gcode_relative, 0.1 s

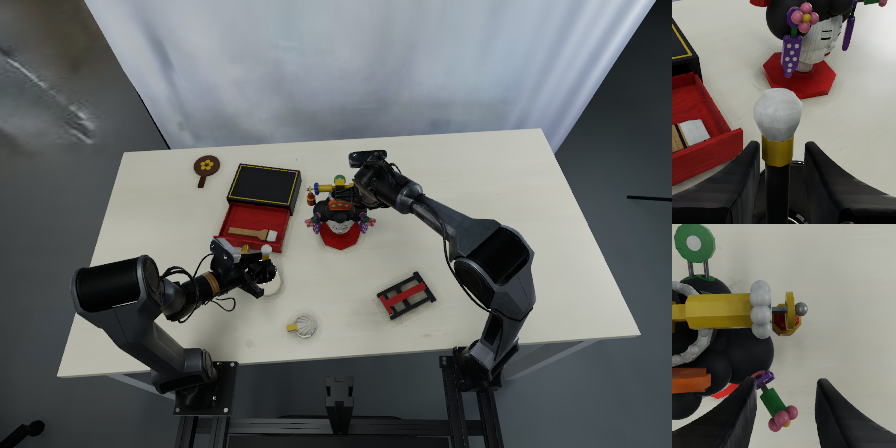R 362 -100 185, 39 -8 -92, -5 -100 6, 32. L 258 171 106, 60 -69 -41, -71 -69 11, 23. Camera -161 4 934, 53 -2 -85, -5 -100 -1

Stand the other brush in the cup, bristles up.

T1 G91 G1 X0.0 Y0.0 Z0.0 A0.0 B0.0 C0.0 S32.0
T2 G91 G1 X-1.7 Y1.2 Z1.2 A0.1 B0.1 C0.0 S30.4
